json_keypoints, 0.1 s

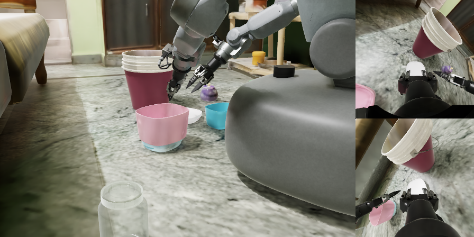R 593 -136 120, 41 56 -71, 14 -81 -56, 49. L 570 -6 119, 56 -32 -77, 14 -87 47, 49. Camera -342 909 448, 66 -68 -32, -72 -70 0
{"right": {"points": [543.0, -203.9, 205.7, 588.1, -108.2, 139.3, 597.4, -164.3, 100.5]}, "left": {"points": [503.6, 33.0, 211.3, 575.2, -35.5, 135.5, 565.5, 24.3, 103.3]}}

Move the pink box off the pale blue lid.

{"right": {"points": [543.4, -204.6, 205.6, 588.8, -109.7, 138.6, 597.8, -165.3, 100.5]}, "left": {"points": [504.3, 34.4, 214.5, 575.9, -33.1, 138.0, 566.2, 25.9, 106.7]}}
